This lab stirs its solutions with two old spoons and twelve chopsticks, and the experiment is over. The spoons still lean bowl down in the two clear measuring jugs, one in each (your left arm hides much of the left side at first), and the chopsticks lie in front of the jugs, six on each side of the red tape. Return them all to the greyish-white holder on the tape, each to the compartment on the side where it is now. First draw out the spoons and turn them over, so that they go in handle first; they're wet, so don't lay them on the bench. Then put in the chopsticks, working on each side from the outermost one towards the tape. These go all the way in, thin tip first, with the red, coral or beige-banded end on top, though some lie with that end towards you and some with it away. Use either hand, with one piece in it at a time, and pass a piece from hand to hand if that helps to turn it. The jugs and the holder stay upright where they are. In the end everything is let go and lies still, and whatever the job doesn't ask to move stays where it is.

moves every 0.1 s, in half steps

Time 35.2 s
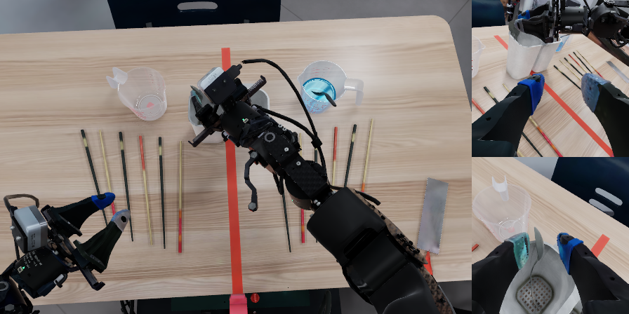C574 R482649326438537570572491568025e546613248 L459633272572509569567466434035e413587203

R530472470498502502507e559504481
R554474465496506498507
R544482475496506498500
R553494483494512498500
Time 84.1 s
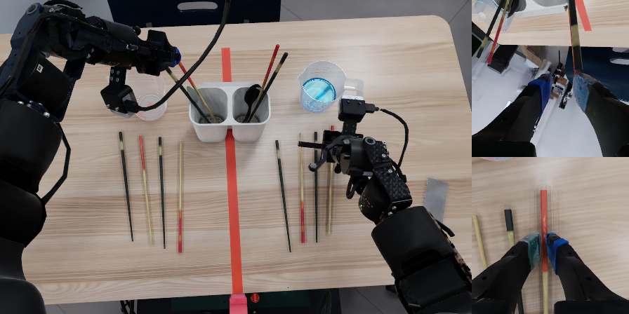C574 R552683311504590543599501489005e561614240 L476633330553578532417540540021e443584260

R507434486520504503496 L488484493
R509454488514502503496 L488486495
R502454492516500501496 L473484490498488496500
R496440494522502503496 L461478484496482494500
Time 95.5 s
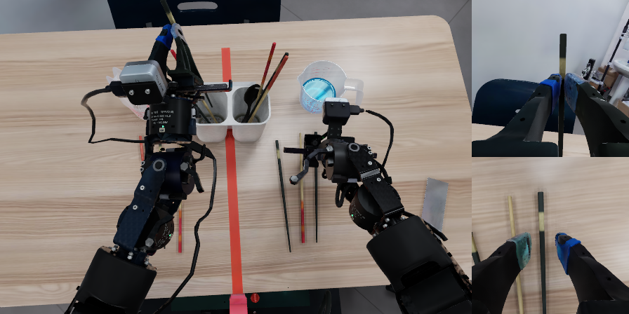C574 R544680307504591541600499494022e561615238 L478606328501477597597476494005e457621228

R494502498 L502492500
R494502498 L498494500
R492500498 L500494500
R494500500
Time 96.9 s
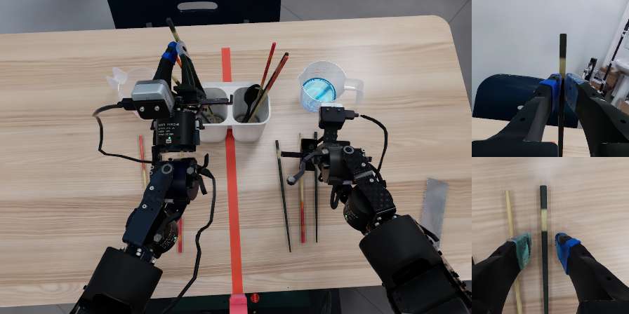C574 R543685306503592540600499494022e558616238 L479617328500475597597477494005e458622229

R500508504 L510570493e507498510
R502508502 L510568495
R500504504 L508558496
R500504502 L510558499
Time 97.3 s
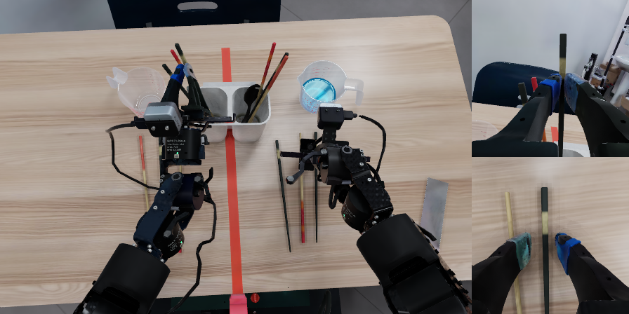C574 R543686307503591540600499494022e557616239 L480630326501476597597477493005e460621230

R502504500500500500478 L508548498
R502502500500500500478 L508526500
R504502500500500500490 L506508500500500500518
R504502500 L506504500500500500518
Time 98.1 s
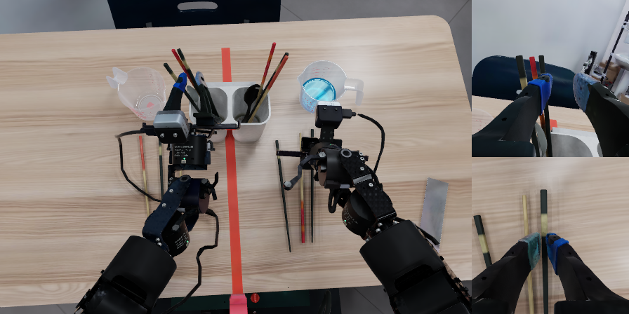C574 R540680307501589546600502495005e560616236 L482634326501476597597477493021e462620233

R490438497520500503496 L497506480
R492438502522502503496 L494520468488500501500
R490432505526502506496 L490526459482500501500
R488432507526500506496 L489528455482502501500
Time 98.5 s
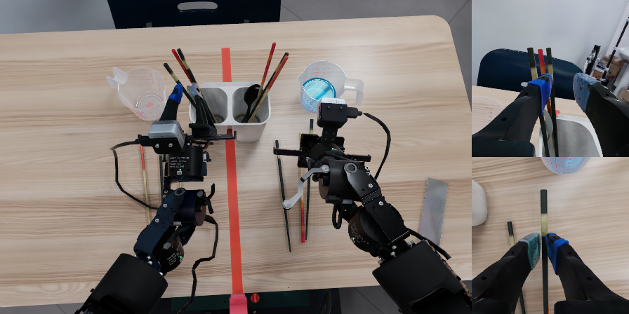C574 R537667308498581559600506495005e564617230 L480636320500482598597477495021e457622226

R489432509528502504496 L482538461474502500500
R491428514528502504496e494512470 L478542467468500502500
R491434514526502504496e486514471 L478538473472500502500
R485436513526504508496 L477538479472500500500e461492486
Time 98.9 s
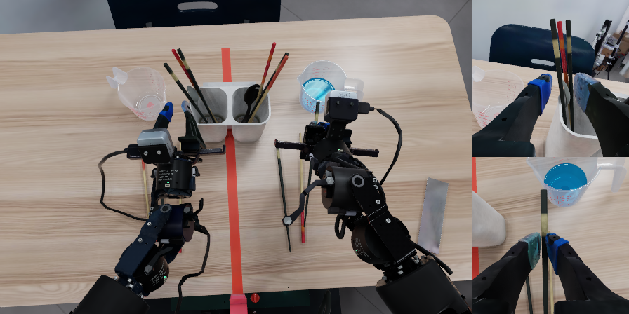C574 R536654310499568573599508494005e564618225 L475642316500500600598478500021e451622220

R479432513528502508496 L473542482468500500500e459490490
R485434517526502506496 L477534487474502502500
R487434517526502506496e475512486 L475534486474500502500
R485430519528502506496e465516484 L475542486468500502500
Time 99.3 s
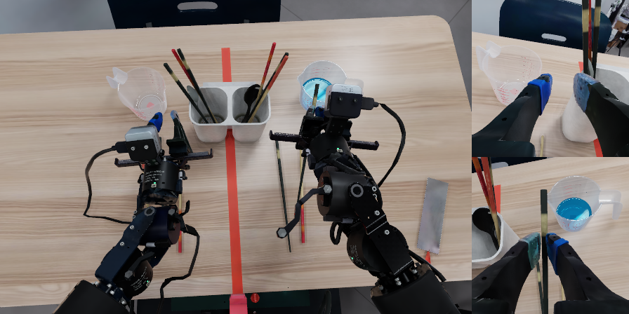C574 R533642314498554584599512494005e562619223 L469649314499519598598481505021e445621219

R483440515524502507496 L479536489472500500500
R481440517524500505496 L479536491472500500500
R481434519528500506496 L479540491468500500500
R483442517524500505496e462512496 L482534491474500502500
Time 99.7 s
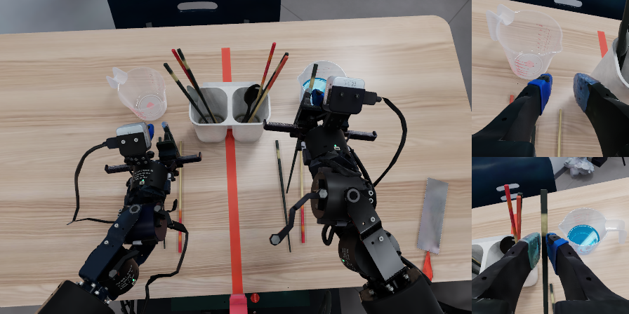C574 R529631317497540592599516497005e557621222 L464657311498539592598484509021e441619219

R481440517524502505496e454512495 L484532493474500502500
R479432521528504508496 L485542489466502500500e495496510
R481448515522500505496 L486532493474502500500e500498506
R481446517524500503496 L482532493474498500500
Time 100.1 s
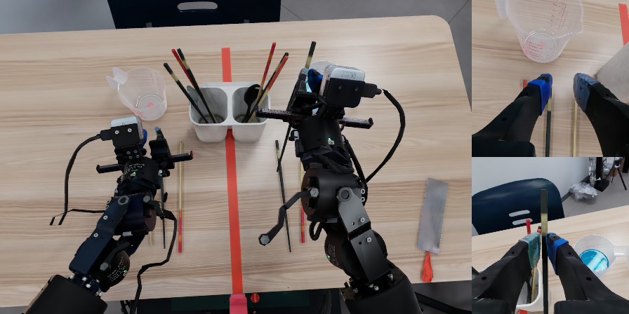C574 R526620320497525597598520498005e551623223 L460663310497556583599487512021e440618221

R477434523530502504496e467504512 L483548487464500502500
R481452517520500503496e469502508 L488530491476500501500
R481462515520500505496 L486528493476500503500
R485456519526502504496 L485540485466500502500
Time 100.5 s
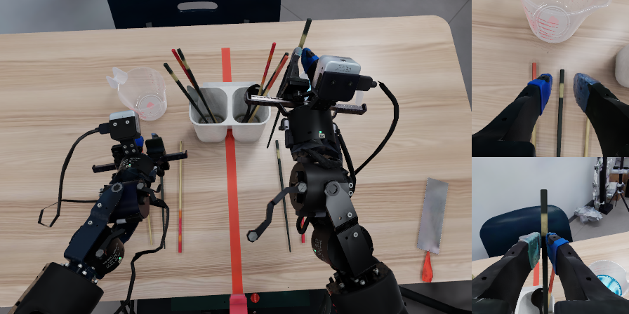C574 R523611323497509600598522501005e546623224 L457670308496571570599491514021e439617224

R485464515520500503496 L487530489474498500500
R485476515518500503496 L486522493478498501500
R483482517522500501496 L489530487474500500500
R481486517520500501496 L489530487474500500500
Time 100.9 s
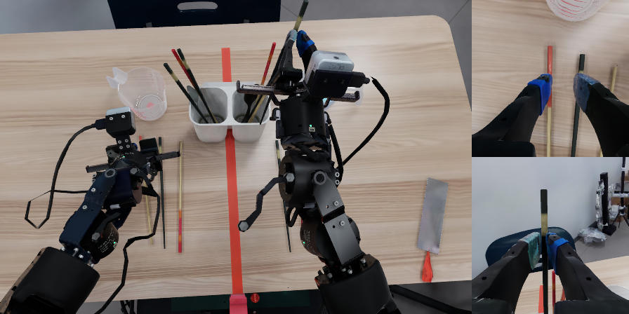C574 R520606327498494600597522503005e543623226 L453676306493582557598496517021e439616229

R487492509512500501496e503496514 L496516492484500501500e509500511
R490494507510500501496e507496514 L500512492488502499500e510502509
R492496508512500499496 L505516490486500497500
R495502510510500499496 L497520488484500499500
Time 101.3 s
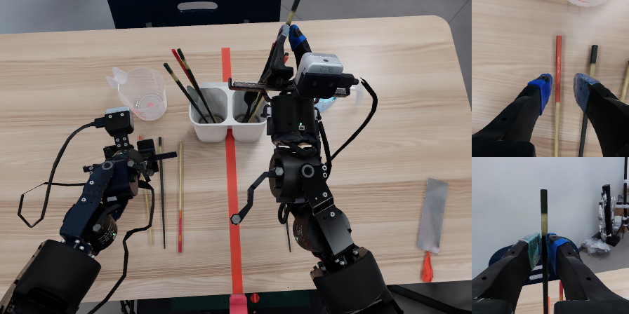C574 R518605328498487599597523505005e543622228 L451678305493586550598498517021e440615230

R493502510510500501496 L498516492486500499500
R491500510510500501496 L500514494486500499500
R492500508510500501496e503496516 L503516490486502499500
R496498506508500500496e509496515 L504510494490502499500
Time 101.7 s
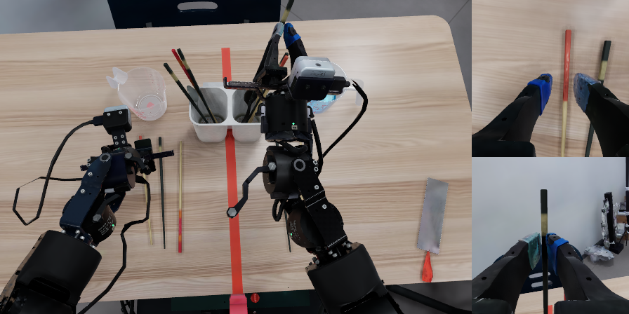C574 R516606329498480598597523507005e542622230 L449681304492590542598501518021e441615233

R496496504 L504506494
R504496502 L506504496
L508504494
R502496500 L506504494
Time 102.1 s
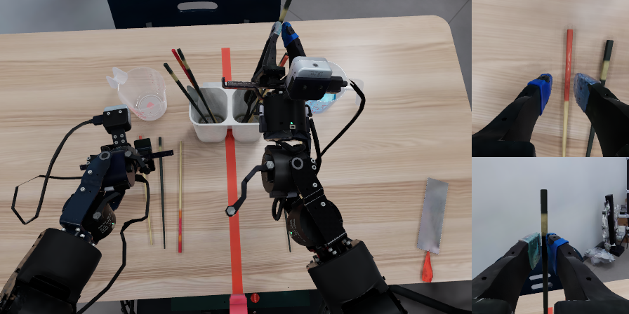C574 R516606330498480598597522507005e542622231 L449681304492591541598501518021e441614234

L508504494
L504502498
hold
hold
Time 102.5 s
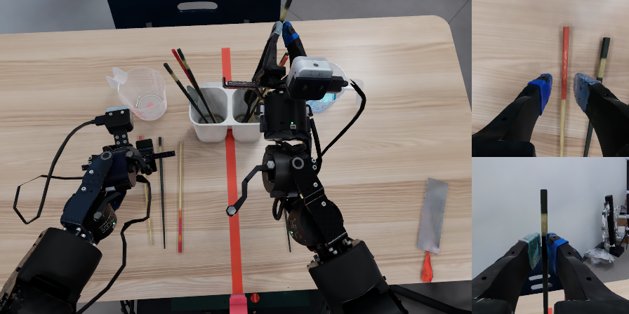C574 R516606330498479598597522507005e543622231 L450681304492591541598501517021e441614234

hold
hold
R500514500 L500508500
R498528498 L502512502
R494556496 L506518504
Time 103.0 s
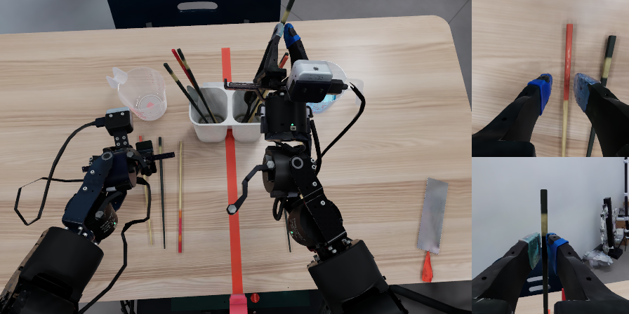C574 R516608330499477597598521506005e542622231 L450683303492591540598501518021e442614234

R492572494 L508518506
R492570494 L506516504
R494570494e500498506 L506510504
R494572494e499496512 L504508504
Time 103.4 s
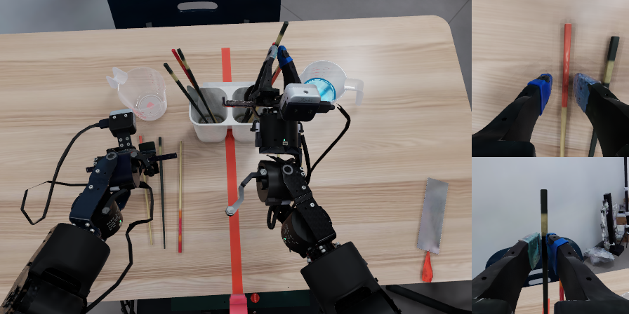C574 R515621328499478597597523506005e541622231 L450686304492591540598501518021e444615236

R488572493 L504508504
R492568496 L504506502
R488568495 L504506500
R490554495 L502504500500502500479
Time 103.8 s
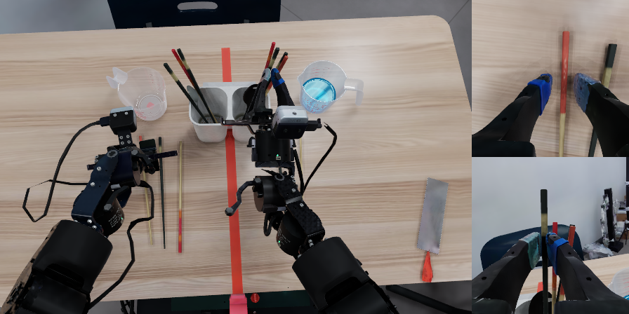C574 R514634327498479598598521506005e538621233 L450686306492591541598501517015e445615237

R494534498 L502504500500502500479
R496512502500500502518e501494514 L500504498500500500491
R496504502500500502518e505496512 L500504496
R492500500500498498513 L500492494502500500500
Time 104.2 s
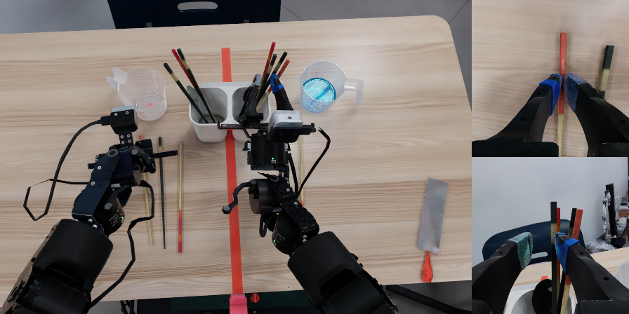C574 R513637327498479598597523507021e537620235 L451686306493591542599500517005e444615236

L503478490506500498500
R501506490 L507452488514500497496
R501508480 L509434486520500497496
R501506478498500500500 L507440486520500497496
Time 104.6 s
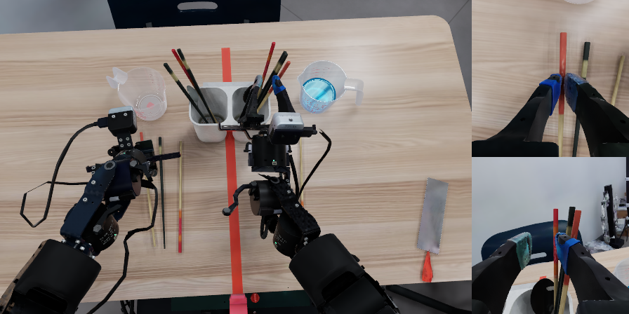C574 R513637326499478598597523506021e538621234 L454676304495586551599497516005e439615230

R504520460490500497500e534510468 L509442490522500497496
R509530448484498497500e543512456 L512434497524500497496
R507536442484496495500 L516432503526500498496
R515542443480498495500 L513432511528500498496e504510466
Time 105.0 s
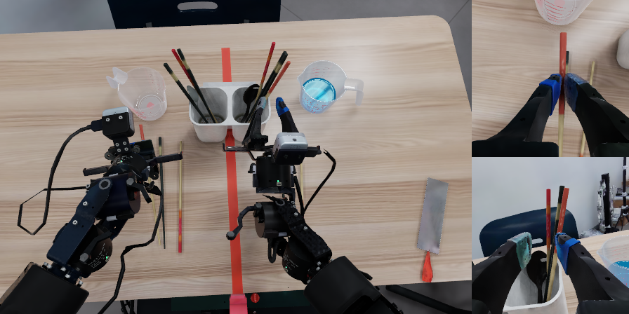C574 R515642317498487599598521504021e545623226 L456663304496576564598492516005e435615223

R515546441476498493500 L515430515528500496496e512514471
R517546443476498493500 L521434515526500494496
R517546443476498493500 L525436517526500496496
R519546443474500494500 L521430523528500496496
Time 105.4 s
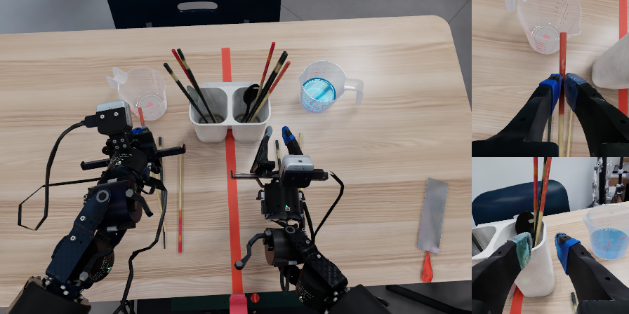C574 R519650307497503600599517502021e551623218 L460651307498564577598487513005e437617219

R517544447476500495500 L521432523526500496496e525514491
R517542447476498495500 L521432525528500496496e533518490
R519542445474498494500 L525432523528500494496
R519538447476498495500 L523436521526500496496
